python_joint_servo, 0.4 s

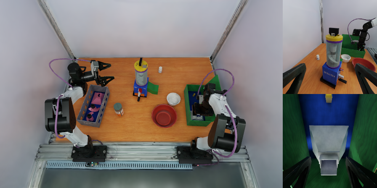R joints -13 80 50 -58 0 -9, 218 -355 76, 2 -1 -100, -6 -100 1, 61. L joints 6 95 54 41 79 -1, 389 179 282, 29 -96 0, -96 -29 1, 91. Camera -160 -12 966, 51 2 -86, 1 -100 -1
right.servo_j([-0.219, 1.398, 0.864, -1.007, 0.005, -0.159])
right.gripper.move(0.061)
left.servo_j([0.101, 1.651, 0.944, 0.724, 1.384, -0.021])
left.gripper.move(0.091)

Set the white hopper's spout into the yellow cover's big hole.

right.servo_j([-0.216, 1.398, 0.838, -1.000, 0.013, -0.157])
right.gripper.move(0.062)
left.gripper.move(0.092)
